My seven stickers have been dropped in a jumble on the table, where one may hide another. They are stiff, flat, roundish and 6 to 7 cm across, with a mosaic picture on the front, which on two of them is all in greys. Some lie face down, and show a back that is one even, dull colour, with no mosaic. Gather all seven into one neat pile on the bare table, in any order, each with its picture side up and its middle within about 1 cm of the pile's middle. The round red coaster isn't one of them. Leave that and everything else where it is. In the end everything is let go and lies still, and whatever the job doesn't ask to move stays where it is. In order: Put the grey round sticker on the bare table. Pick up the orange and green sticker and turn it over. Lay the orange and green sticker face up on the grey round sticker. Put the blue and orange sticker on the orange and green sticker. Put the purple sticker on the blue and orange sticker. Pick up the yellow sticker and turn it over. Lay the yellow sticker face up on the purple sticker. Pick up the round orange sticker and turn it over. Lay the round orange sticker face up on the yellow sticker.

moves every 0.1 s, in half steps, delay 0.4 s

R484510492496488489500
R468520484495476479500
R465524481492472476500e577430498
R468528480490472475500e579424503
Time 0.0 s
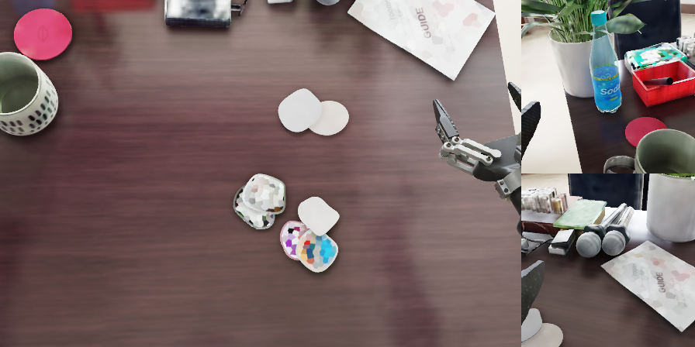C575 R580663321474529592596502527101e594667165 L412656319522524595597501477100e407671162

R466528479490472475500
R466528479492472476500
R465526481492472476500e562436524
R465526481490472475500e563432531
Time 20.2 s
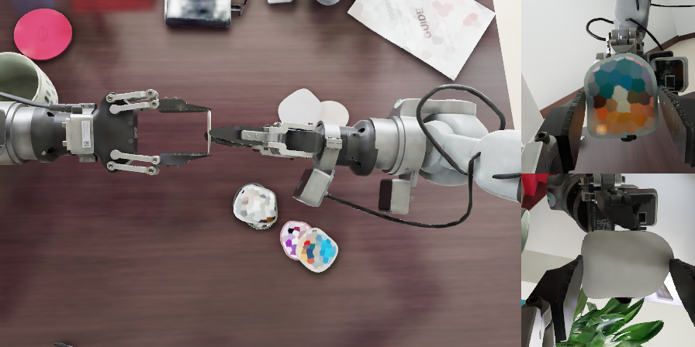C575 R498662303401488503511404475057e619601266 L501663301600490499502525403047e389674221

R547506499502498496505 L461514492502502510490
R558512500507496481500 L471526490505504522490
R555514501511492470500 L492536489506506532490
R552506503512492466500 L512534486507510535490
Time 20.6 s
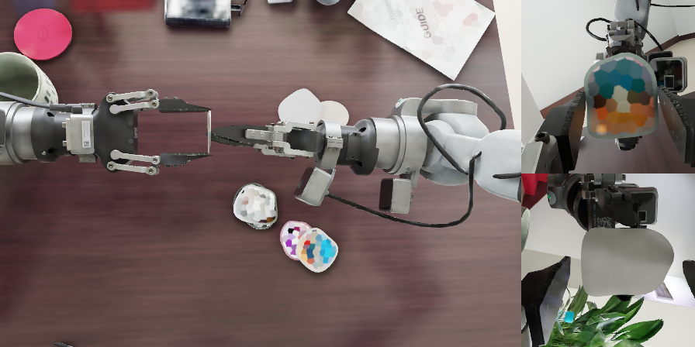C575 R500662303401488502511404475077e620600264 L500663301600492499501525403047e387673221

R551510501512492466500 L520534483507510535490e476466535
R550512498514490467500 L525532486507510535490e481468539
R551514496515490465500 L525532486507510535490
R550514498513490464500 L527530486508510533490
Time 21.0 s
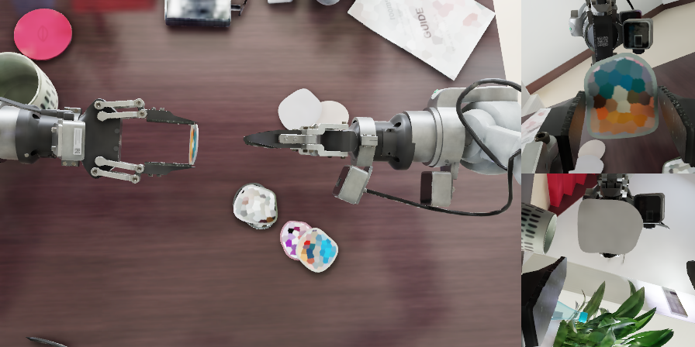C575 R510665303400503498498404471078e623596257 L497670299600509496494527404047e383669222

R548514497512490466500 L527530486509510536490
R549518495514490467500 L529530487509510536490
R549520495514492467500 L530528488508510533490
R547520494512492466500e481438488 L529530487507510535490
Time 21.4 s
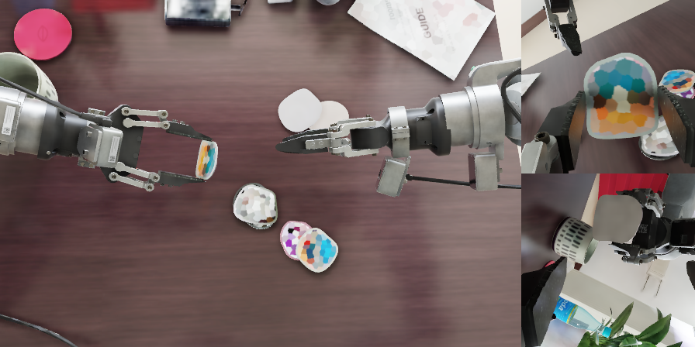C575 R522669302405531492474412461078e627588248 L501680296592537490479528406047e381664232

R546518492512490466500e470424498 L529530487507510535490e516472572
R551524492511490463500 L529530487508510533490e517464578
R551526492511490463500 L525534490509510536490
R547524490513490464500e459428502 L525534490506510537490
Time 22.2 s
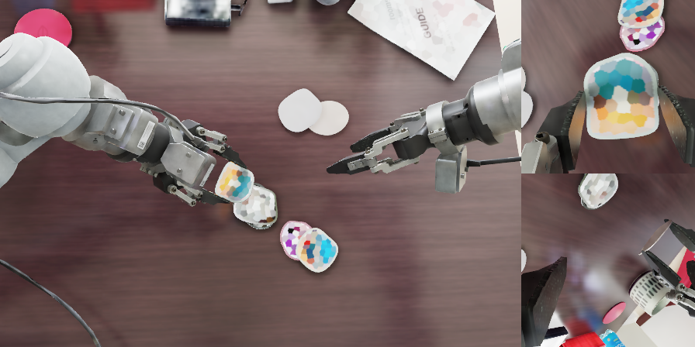C575 R541679300433574492444442441078e621568242 L510695292560579486455519413047e389655258

R543530485511488465500e436438517 L513542495506510537490
R529520487506492478500 L509524500505506522490e541448553
R519520489504494482500 L505522503504504520490e539440548
R524526496507494477500e456472521 L500528509506504525490
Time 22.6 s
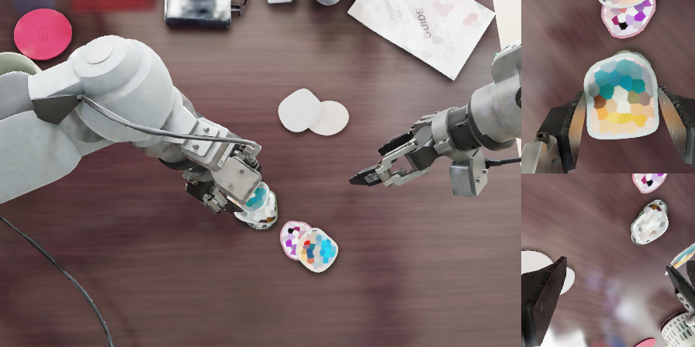C575 R551685299454589495436463433078e613557243 L514703290537592487446510417047e399647273

R518526491506494478500e449470526 L506528501506506523490
R510516489502496487500 L503524504505502513490
R505508489 L504522500501498507490e518506504
R502502496 L512518490e515528492
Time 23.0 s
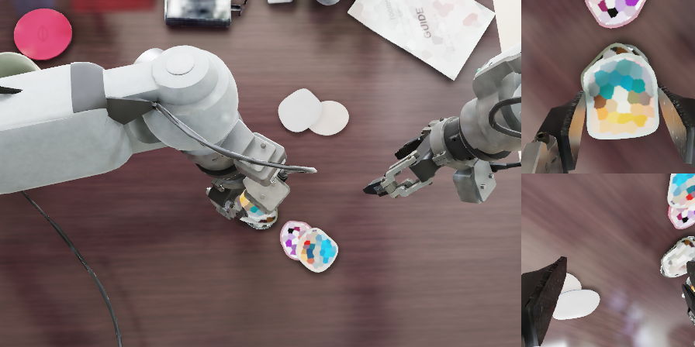C575 R557690298470595499434478429078e605550245 L516709289521597488441503419047e409641283

L502514505e513530491
Re482490505 L507514495499498502490e511522492
Re479488505 L504514500
R502500496 L502514501
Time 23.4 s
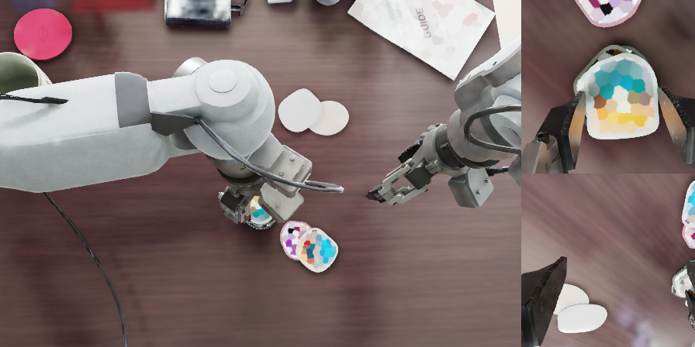C575 R558692297474597499434482427078e599547248 L516713291513599491439501421047e416644284

L500510500
L500504500
hold
hold
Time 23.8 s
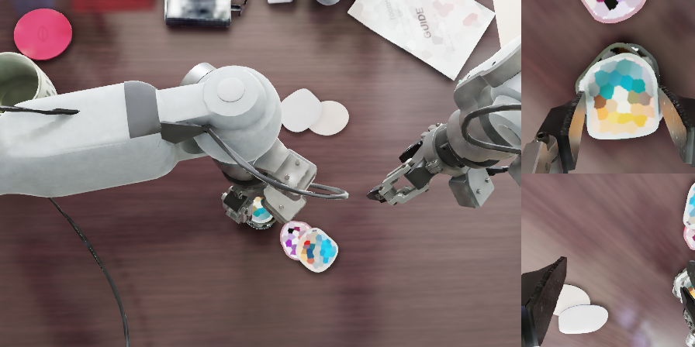C575 R558692297475597499434482427078e598546249 L517716290512599491439500421047e418648283

hold
hold
hold
hold
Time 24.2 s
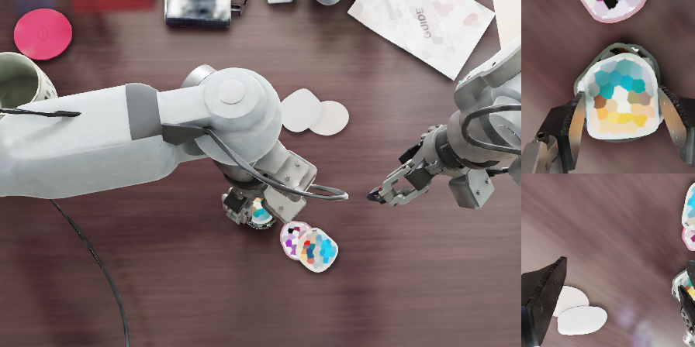C575 R558692297475597499434482427078e598546249 L517716290512599490439500420047e418648283

R500500500500500500493 L500500500499500502538
R500500500500500500493 L500498500499500502538
R500500500500500500494 L487474500500500500530
L473452500501500498511
L455446505504496491500
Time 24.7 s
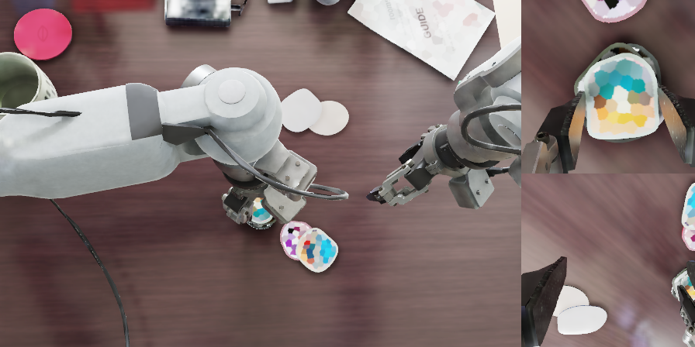C575 R558692297475597499434482427076e597545249 L517717290512599490440499420054e417647283

L447450503503494484500
L443456499501494480500e400472458
L443460499501496480500e399462452
Re489494504 L433462505504496482500
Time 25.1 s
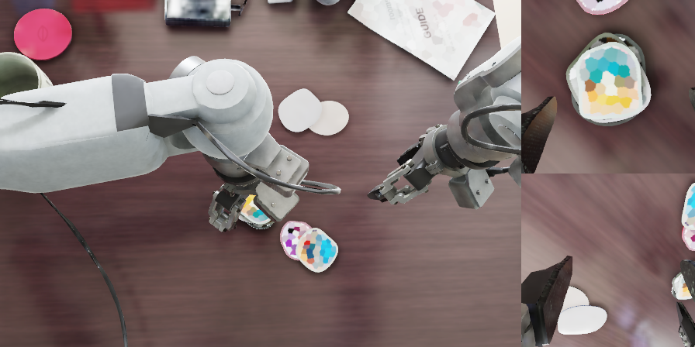C575 R558692297475597499434482427071e597545249 L512710290514599491440501420083e411643282

Re489494504 L436464499503494481500
L462476497500496487500e437468456
L461478498500496487500e441460453
L444474501503496484500
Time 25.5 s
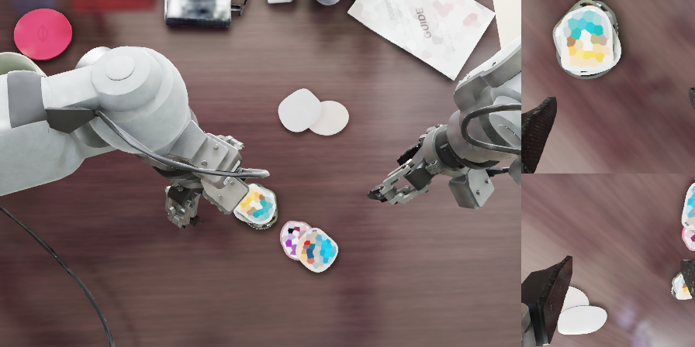C575 R558692297475597499434482427071e597545249 L499702291528596492444509418083e393639273

L429472503503494481500
L459480498502496487500
R490506488501500498500 L457480501501496489500
R480512477501500494500 L450472498500496482500e453466423
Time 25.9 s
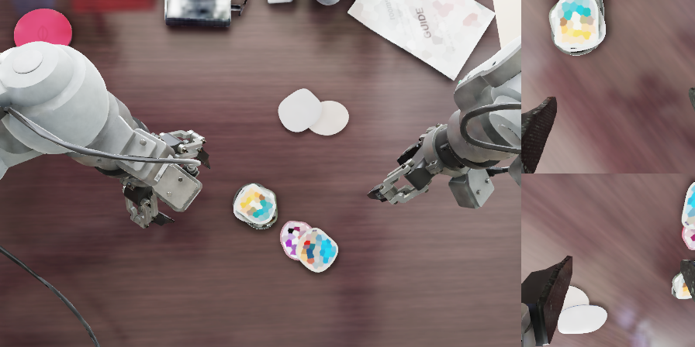C575 R558692297475597499434482427071e596545249 L489697291538592494449516416083e379634260

R473514469500498491500 L430472506501492480500e448458405
R481508480 L454484502501496489500
R476512472499498493500 L456482503501494489500
R470520465501500489500 L450472502502494483500
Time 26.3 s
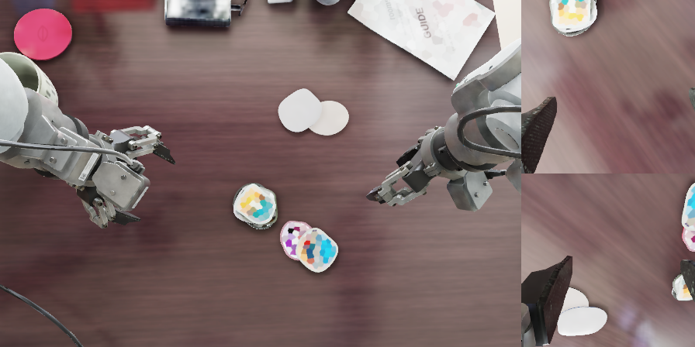C575 R557693295477597500433484428071e595544250 L479692290549587495453522415083e368630245

R458524450499498488500 L429470508503492481500
R472516466499498493500e463494524 L455482505500494487500
R469520467500498491500e457498532 L462482506500494491500
R468526464500500487500 L468476502501498489500
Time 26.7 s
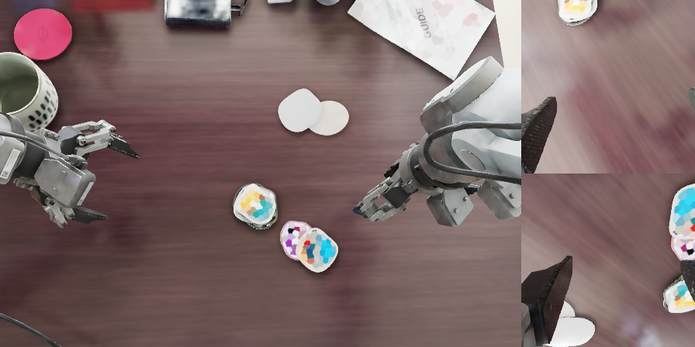C575 R552696290483599500432488428071e591543253 L469688290557582498458527413083e362623231

R462526455499496488500 L461476507501496489500
R471520468500496491500 L471482504500496491500
R480520477499498493500 L480486504501496494500
R486522484e491522531 L487486503501498494500
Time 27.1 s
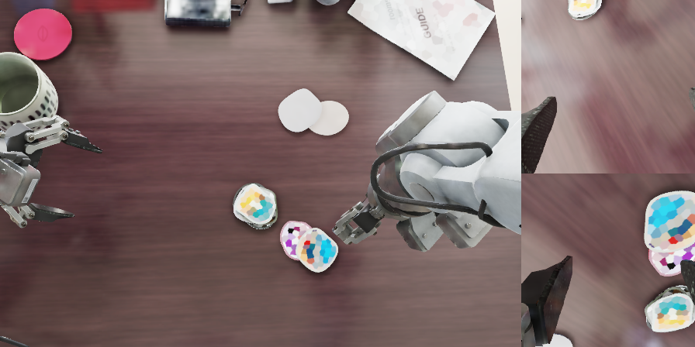C575 R546700283491600500431494428071e583543259 L460683291564577500463531413083e359617220

R488520488500500496500e502524528 L492486503
R487516489 L494488504499498497500
R489512490499498497500 L497488501
R493512492500498496500 L496488503502498496500
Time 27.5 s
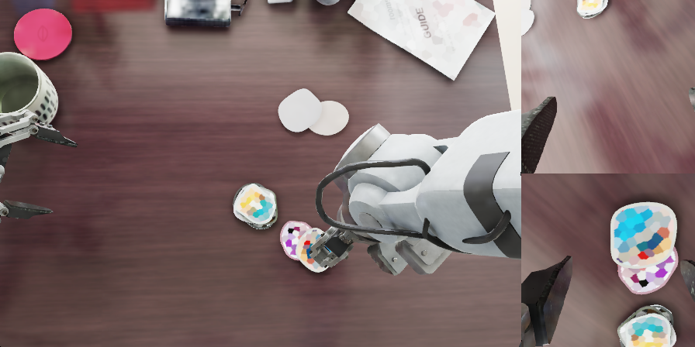C575 R542705278496600500432497427071e576545266 L456680291568573501466533412083e358614215

R492510494e505518518 L496488503
R492510494501500498500e512522517 L496490503500498496500
R494508495 L499492502
R495504497 L496496503
